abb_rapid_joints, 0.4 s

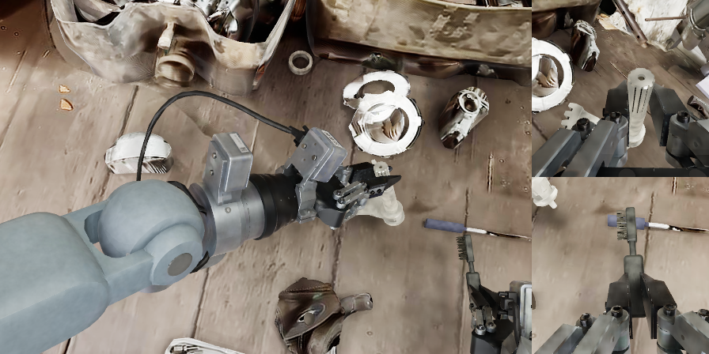R joints -90 52 19 97 30 -21 1, 354 -298 82, 62 14 -78, 23 -97 1, 10. L joints 50 -74 24 -70 -41 1 12, 454 -160 149, 51 -78 -35, -68 -62 39, 16. Camera 200 -52 747, 34 6 -94, 21 -98 2
T_ROB_R: MoveAbsJ [-89.8,52.3,18.6,96.8,30.0,-21.4,1.5], vmax, fine, tool0;
T_ROB_R: g_MoveTo 10.5;
T_ROB_L: MoveAbsJ [50.0,-73.7,23.6,-70.1,-40.6,0.9,11.8], vmax, fine, tool0;
T_ROB_L: g_MoveTo 16.1;

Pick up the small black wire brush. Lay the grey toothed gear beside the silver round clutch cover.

T_ROB_R: MoveAbsJ [-89.8,45.3,15.2,105.6,24.2,-19.9,-4.3], vmax, fine, tool0;
T_ROB_R: g_MoveTo 0.0;
T_ROB_L: MoveAbsJ [55.0,-61.9,21.5,-84.4,-44.2,2.2,11.4], vmax, fine, tool0;
T_ROB_L: g_MoveTo 0.0;
